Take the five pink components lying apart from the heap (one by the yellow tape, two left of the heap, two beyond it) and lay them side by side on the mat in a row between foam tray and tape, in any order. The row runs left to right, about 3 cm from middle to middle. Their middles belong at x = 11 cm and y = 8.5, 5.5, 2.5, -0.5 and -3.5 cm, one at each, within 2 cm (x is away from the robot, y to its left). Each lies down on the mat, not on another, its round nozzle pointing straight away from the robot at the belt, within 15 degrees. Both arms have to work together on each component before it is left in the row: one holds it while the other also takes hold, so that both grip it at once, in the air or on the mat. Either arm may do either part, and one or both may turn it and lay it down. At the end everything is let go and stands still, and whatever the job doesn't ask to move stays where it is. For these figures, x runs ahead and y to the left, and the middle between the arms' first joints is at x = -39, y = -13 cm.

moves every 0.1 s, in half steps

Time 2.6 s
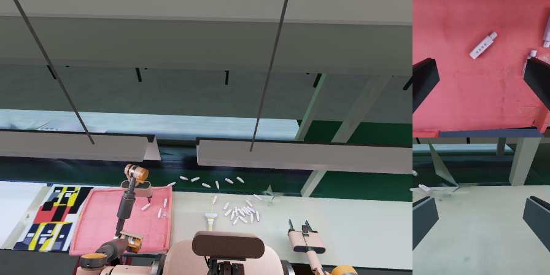C547 R622789365507536593600501493078e624765214 L411788394499600500600501496078e402768334

R490502501494494500460
R480504499486490501460
R462508500472480500474
R444512501462470500489
R436510503458466496500
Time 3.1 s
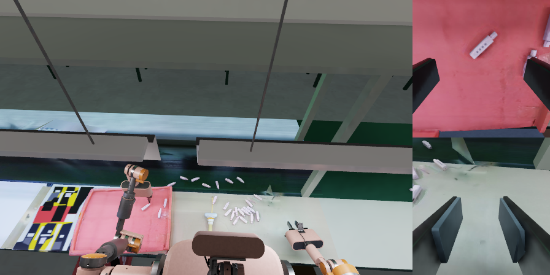C547 R614794365492559580600500510033e637769227 L411788394499600500600501496078e402768334

R436510505456464492500e552550649
R434508506455464490500e530552675
R432506508457466490500
R432508510457464484500
R430510508459464482500
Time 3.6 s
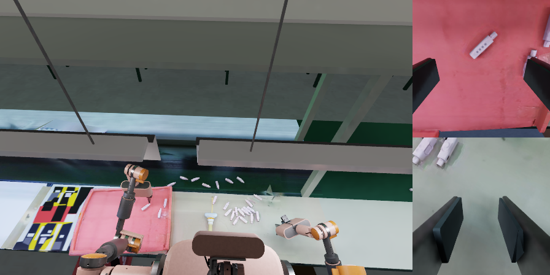C547 R598799365482589542591499541032e642778272 L411788394499600500600501496078e402768334

R428508508461464480500
R428512506461464478500
R429512522463464474500
R430512538462464472500
R438510571468468472500
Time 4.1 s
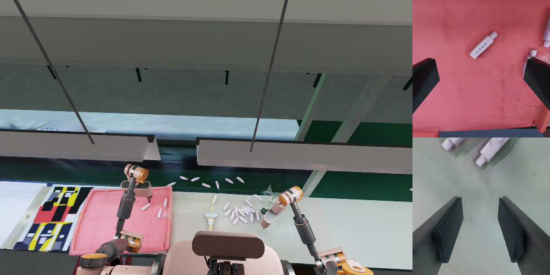C547 R582803371497600503573500569032e628772314 L411788394499600500600501496078e402768334

R445510599473470473500
R464504614483482483500
R480500617494492492500
R492500617
R498500616
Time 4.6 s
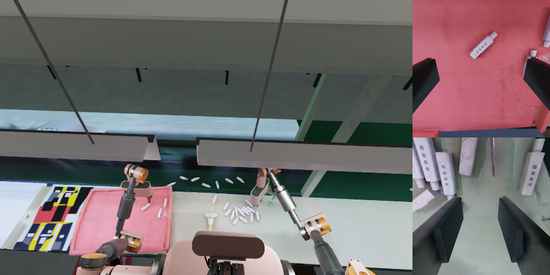C547 R578804401509599493563500577032e614755340 L411788394499600500600501496078e402768334

R498498606
R497498596
R493498560e458458530
R492500529e469480512
R489502511
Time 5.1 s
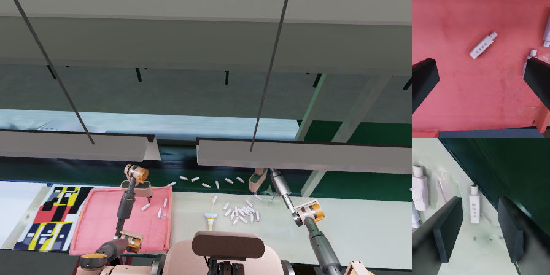C547 R579803418509599492564500577032e606743350 L411788394499600500600501496078e402768334

R492502502
R492502498
R492502498
R492502498
R494502498
R496500498
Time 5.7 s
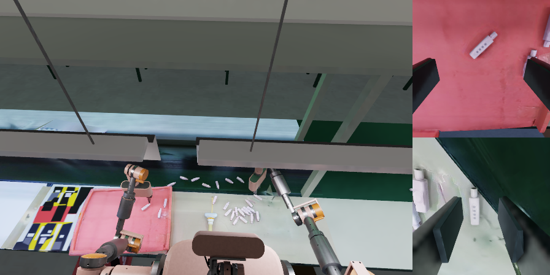C547 R578803418509599493564500577032e605743350 L411788394499600500600501496078e402768334

hold
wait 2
R500508496
R500514494500502500500 L502500500500500496500
R499526488 L518502497504504496500
R501536484500502498500 L534502496508506500500
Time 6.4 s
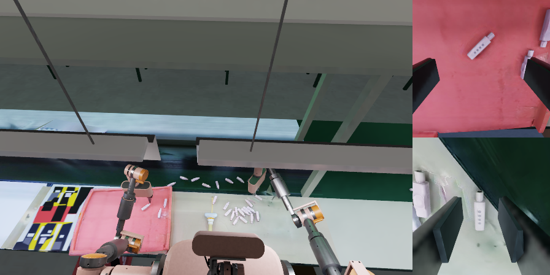C547 R577806417508599493564500577032e605745348 L412788394500600501600500495078e402769334

R507542486 L562504495514512499460
R507542490 L582504492518516497460
R508530494 L590506489518516497475
R506520496 L590506489520516497490
R504510498500500500468e491510490 L590506489520518495500
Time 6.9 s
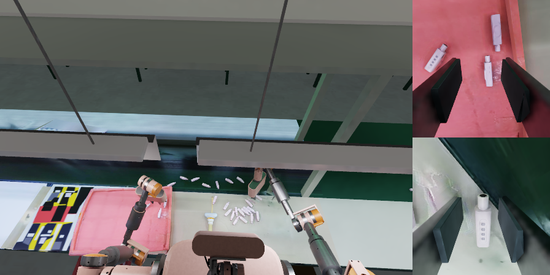C547 R579815415509599493565500576022e606749345 L434789393503598518598501481035e410775326

R500502498500500500468e490508493 L589506487518518495500
R500500498500502502488 L589506487518518495500
R498500498500500500487 L589506487520518495500
R500490500500500500487 L589506487518516493500e497512476
R500478500 L589506487518518493500e491510480
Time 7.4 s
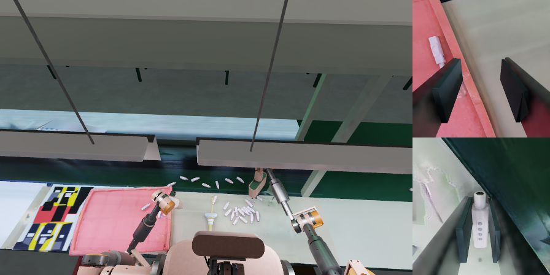C547 R579814414509599492565500576013e605750345 L458790390512593534594500467035e413779319

R494456496500506500490 L585506487518520493500
R486436495500514500490 L587506487518518493500
R461448484500536500490 L587506487518516493500
R438464473500558500490 L589504487518516491500e495506486
R420482464500568502490 L589506487515516489500e493504488
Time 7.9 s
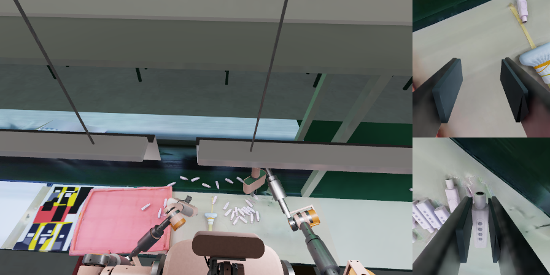C547 R572803411507599490584499555013e601748346 L479790388524586546589500454035e414781314

R414496463500574502490e435520476 L587506487516518491500
R412500459500576500490 L585508487516518491500
R410500457500576502490 L587506487515516489500
R410500459500574502490 L587506487515516489500
R412500459500576502490 L587506487515518489500
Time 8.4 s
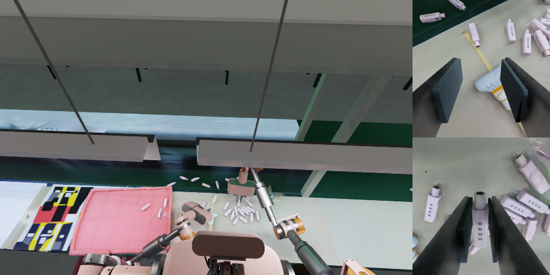C547 R548802399498599489597499474013e584753338 L504792385540574554580501440035e415783309

R412500459500574502490e456514470 L586506489515516489500e522510467
R416500461500570502490e462512472 L584506489513514487500e528510462
R440500471500550500490 L561506489507510490500
R459500480500532500490 L540506494506508494500
R479500491500516500490 L518504499
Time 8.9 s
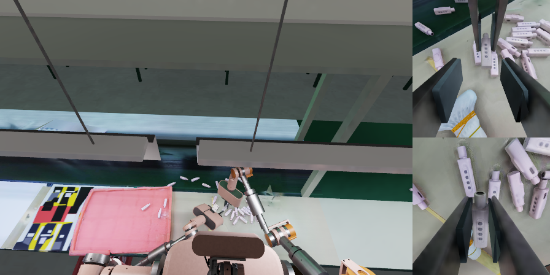C547 R531802392493599492573499431013e575756332 L520793383552565556573500432035e419784304

R494500498 L504502500e507502490
Le510502491
hold
hold
hold
L506506506
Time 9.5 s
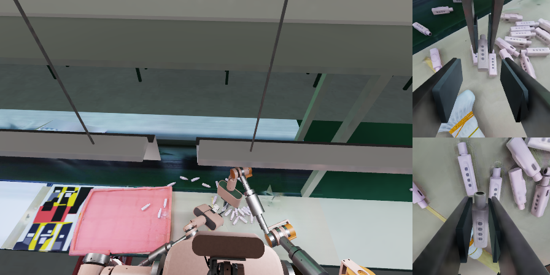C547 R530802391493599492572499431013e575756332 L521793383552565556573501431035e420784303

R500500500502500502490 L511514509
L521526519
Re527498515 L530538528
Re531496520 L523532525
R506500504 L515520517
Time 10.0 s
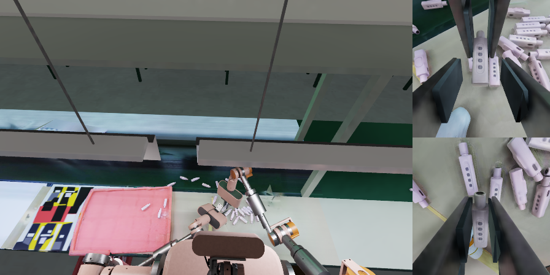C547 R531802392493599493572500431013e578756333 L526801387552565556573501431035e423784304

L506508508500500500466
L502502502500500500466
L502500500500500500487
L500500500500500500488
L500500500500500500488
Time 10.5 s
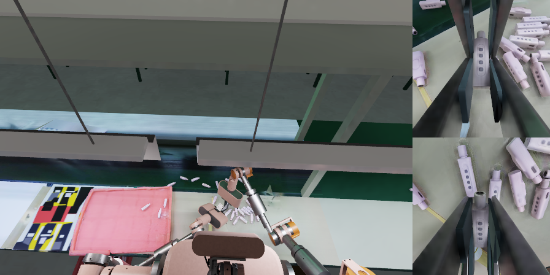C547 R531803392492599493572500431013e579756334 L527801388552565555572501431013e423784305

L500500500498500500488
hold
Le508502492
Le506502492
hold
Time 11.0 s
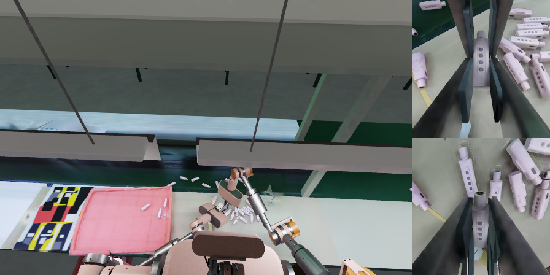C547 R531802392492599493572501431013e579756334 L527801388552565555572501431013e424784304

hold
hold
R500500500500500500521
R500500500500500500521
R500500500500498500509
hold
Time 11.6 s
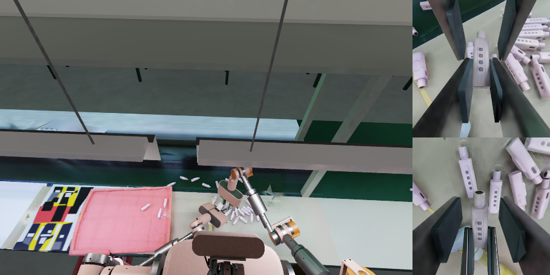C547 R531802392492599493572501430033e579756334 L527801389552565555573500431013e424784304

hold
hold
R500486500
R502470502
R502464502502496498500e515484521 L496500502
R502462502504492496500e517484523 L492500502500498500490
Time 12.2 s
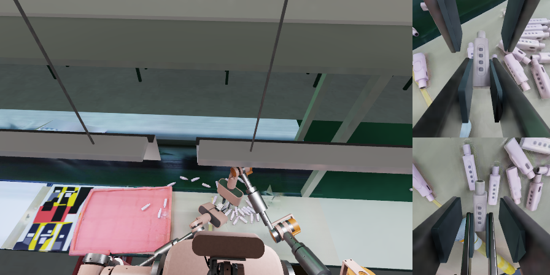C547 R531797391493600493574500432033e581754336 L527801389552565555573500431013e424784303

R504478494513478489500 L462500508502486500490
R505492488523466483500 L433500512500478500490
R503496484529460480500 L405502515500472500490
R503496482533456482500e536522492 L389502520500466500490
R503496480535454484500e552526493 L383504518500464502490
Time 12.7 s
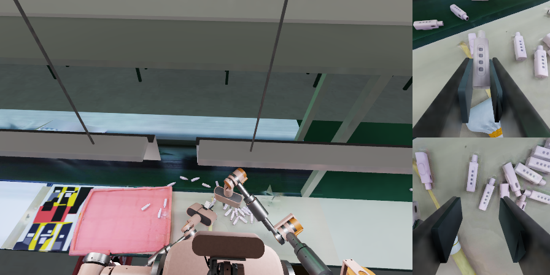C547 R531794389505599514590501457033e585757335 L508800392540564565585500448013e420786295

R505498482537452486500 L383502518500464502490e466504470
R503498482538452490500 L385502518500466500490e463502480
R503496482538454494500 L383502520500466500490
R503496480538454498500 L383508520500464500490
R503496480538454500500 L385514518500466502490
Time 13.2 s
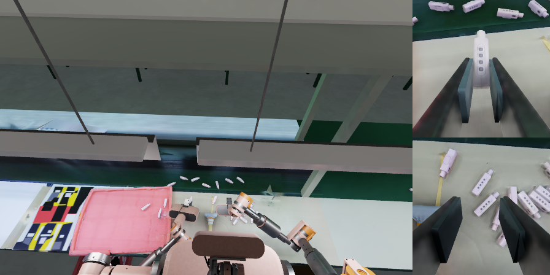C547 R531792384496586551600501505033e605766329 L474801398514564575598500482013e413787287

R503496480538454504500 L409528513500474502490e464498492
R503496478536454506500 L432540510500480500490e460498498
R505496478535454510500 L464544506500490502490
R507498478535454512500e621526411 L488544503
R509500477533456516500e622522393 L498534500
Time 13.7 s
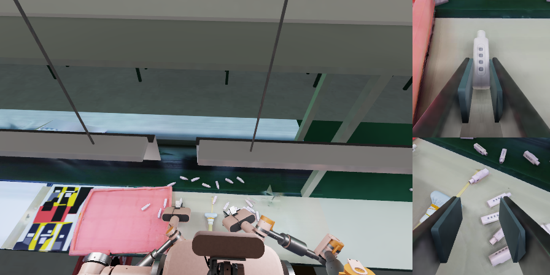C547 R530790379462562568587500549033e634770316 L463811400504565576600500495013e407787284

R507500476529458520500 L498522500
R509500481525460519500 L498510500e488498509
R511502483521464517500e590478433 L498504498e489498511
R510502491513480511500e543498442
R508504498502494508500
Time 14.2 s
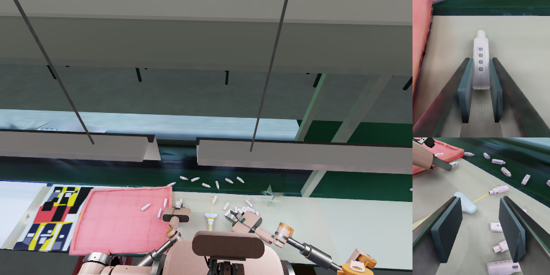C547 R531790375435543563569500572033e656768299 L463812401504564577600500494013e405787285

hold
Re499504490
Re495506490
hold
hold
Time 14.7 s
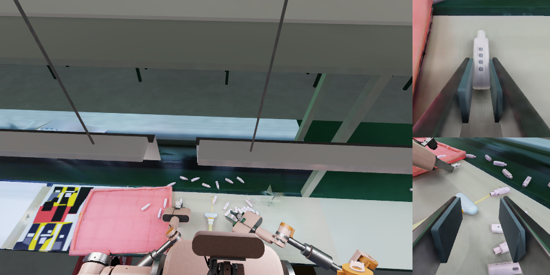C547 R531790375434542562568500573033e657768298 L463812401504564577600500494013e405787285

hold
L500502500498500500514
L500502500498500502511
L500490500
L498482500
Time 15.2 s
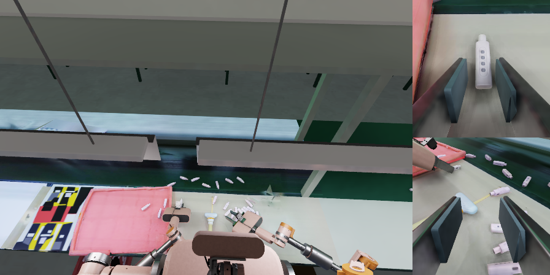C547 R531790375434542562568500573033e657768298 L463812400504565576600501495025e405787285

L500466500
L500450502
L518456503496504498500
L536470504488506499500e519496555
L573482508474512501507e547488598
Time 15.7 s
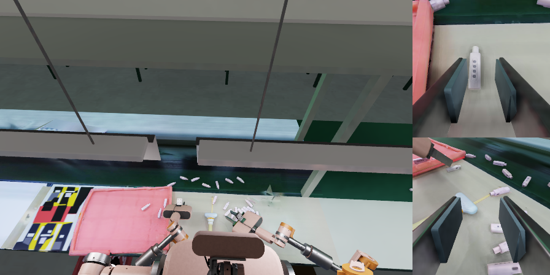C547 R531790375434542562568500573033e657768298 L467805399505572570600502491027e411785295

L603490512462520504507
L619488514458522504500
L623488515456522506500
L621488515456520508500e588422643
L621488513456520510500e580404642
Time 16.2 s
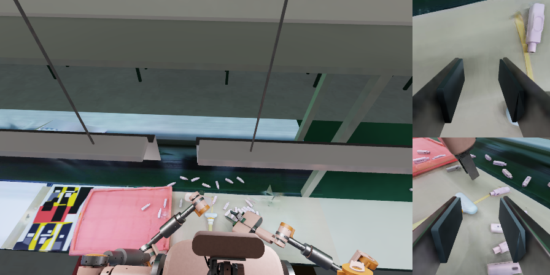C547 R531790375434542562568500573033e657768298 L497805401510594533596500471031e434773326

L591488515469520512500
L571488512478512507500
L536492506488506503500e511452553
L508494506e495482522
L502496504
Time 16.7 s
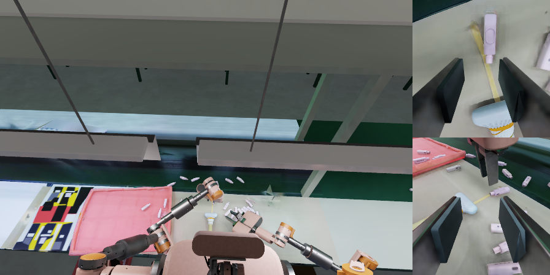C547 R531790375434542562568500573033e657768298 L509803403507598518593500464031e442759342

hold
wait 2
L504502502
L504508502
Re491512480 L508516504e483486521
Re489516475 L514524505e479482527
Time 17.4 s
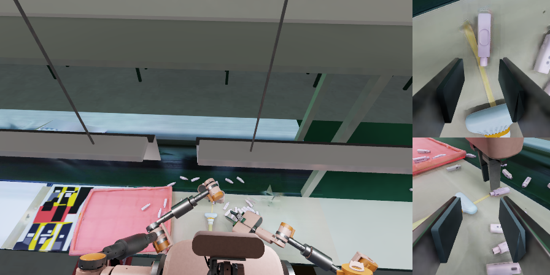C547 R531790375434542562568500573033e656769296 L511806403508598518593499464031e441758343

L511526509502504502500
L511528509
L509528510
Re489514479 L505526510e493492512
Re489514477 L502518506e489490515
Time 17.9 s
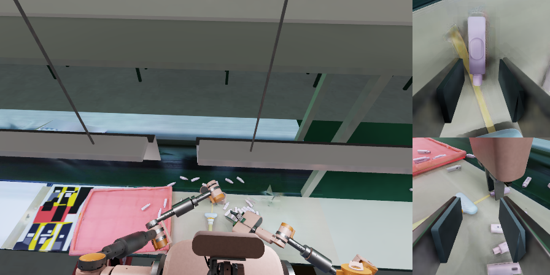C547 R531790375433542562568499573033e655770294 L514812405508598519593499463031e440756345

L500510506
L500506504500500500469
L500502502500500500469
L500500500500500500488
L500500500500500500488
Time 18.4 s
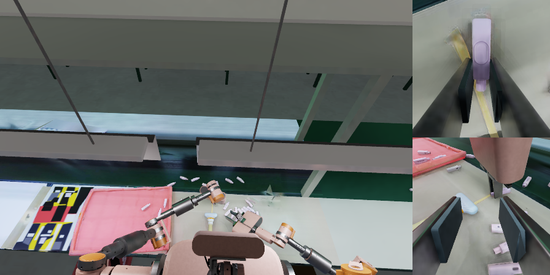C547 R531790375433542562568500573033e654771293 L513814406508598519593500462013e440756347

L502500500500500500488
hold
hold
L500488500
L500476500
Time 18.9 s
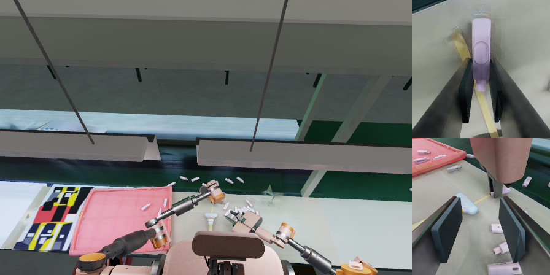C547 R531790375433542562568500573033e654771293 L513813405507598519593500462013e439755347

L498456500500508500490
L496438500500514500490
Re493508488 L492446500502536498490
Re491508486 L486464501502558500490
L478484501500568500490e444480531
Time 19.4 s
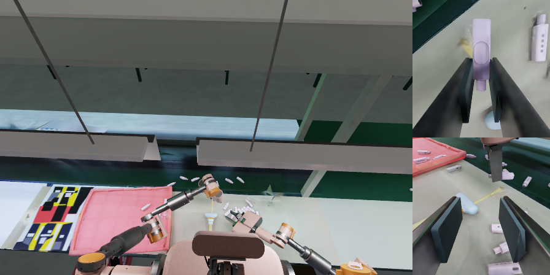C547 R531790375433542562568500573033e653772292 L512802405514598515573500432013e434752352

L476494501500576500490
R494502506 L474498501500576500490
R487502511 L476500499500574500490
R467506528 L476500499500574500490e477486513
R454512543 L474498501500576500490e487486511
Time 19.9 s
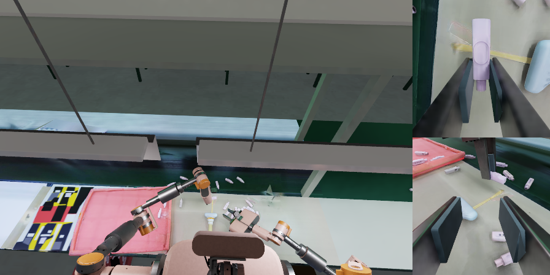C547 R527791380434542562568501573033e648774295 L506801403521598502505501400013e423746358

R445512549 L476498499498576500490
R441512551e430520532 L476498499498574500490
R441512551e429518528 L478498501500572500490
R443512549500502502500 L478500499500572502490e513480511
R458510538 L482500499500552502490e518492503
